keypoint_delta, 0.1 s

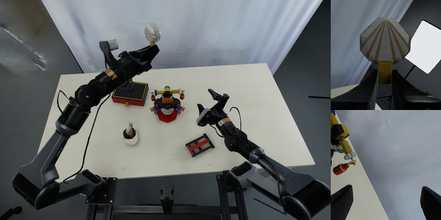R 163 658 459, -36 16 92, 44 -84 32, 77. L -42 369 434, 72 -10 69, 55 -53 -65, 14. Camera 934, -1 85 53, 100 1 0

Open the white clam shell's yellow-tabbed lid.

R500500500498503499503496502 L521518520502529499519519479
